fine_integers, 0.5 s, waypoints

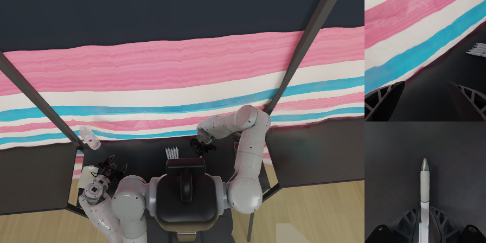R 366 -108 29, -3 0 -100, 36 93 -1, 10. L 264 350 155, 83 -32 -45, -49 -80 -34, 60. Camera -189 2 1287, 52 1 -85, -1 -100 -2
36620,-10776,2877,-5748,-30626,29,1016,26425,34990,15516,-24779,9768,-16404,5994

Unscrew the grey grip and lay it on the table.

35791,-249,8408,-9403,-30340,-1957,0,27330,28265,13113,-19902,13385,-16998,4370
